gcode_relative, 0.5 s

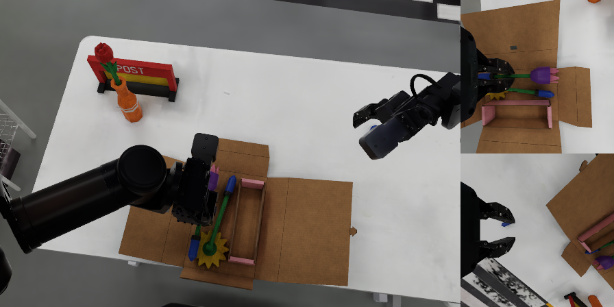R 554 -235 114, 20 19 -96, 66 70 28, 39. L 325 119 39, -2 0 -100, -6 -100 0, 10. Camera 141 28 926, 37 4 -93, 12 -99 0

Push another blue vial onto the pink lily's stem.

T1 G91 G1 X5.9 Y-10.5 Z-9.8 A-4.0 B-3.2 C3.9 S39.3
T2 G91 G1 X0.7 Y-0.4 Z-2.8 A-0.1 B-0.2 C0.1 S25.1
